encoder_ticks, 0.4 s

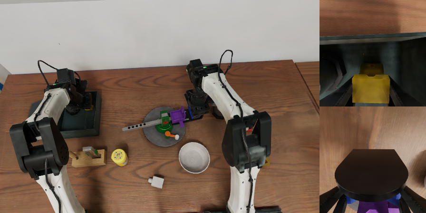R joints 11 125 108 -73 -1 90, 419 -168 106, -1 2 -100, -98 -18 0, 60. L joints 9 131 103 -42 3 10, 512 320 54, 33 -1 -94, -4 -100 0, 36. Camera 55 -3 819, 48 -3 -88, -6 -100 -1
2169,3474,3281,1220,2032,3072,60,2153,3542,3217,1565,2087,2165,36

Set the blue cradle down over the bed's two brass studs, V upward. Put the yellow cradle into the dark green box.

2169,3474,3281,1220,2031,3071,48,2154,3547,3219,1557,2084,2161,24
